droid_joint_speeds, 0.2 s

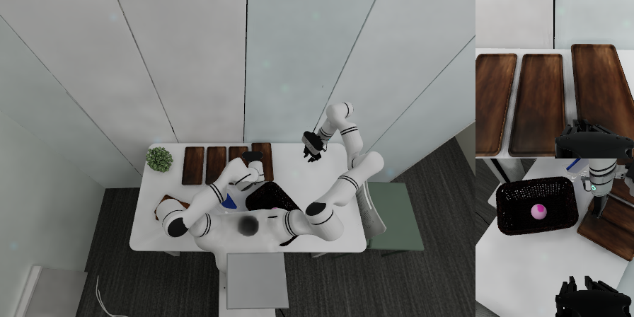R joints 55 65 -104 -62 -95 -108 78, 354 -302 261, -9 15 -98, 86 51 0, 17. L joints -134 -129 44 -55 27 -18 -82, 375 -49 57, 42 0 -91, -1 -100 0, 6. Camera -186 23 1305, 46 1 -89, -1 -100 -2

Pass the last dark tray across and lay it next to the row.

[0.00, -0.01, -0.01, 0.00, 0.01, 0.01, 0.00, 0.72, 0.13, 0.00, -0.15, 0.04, 0.61, -0.06, -0.44, 1.00]
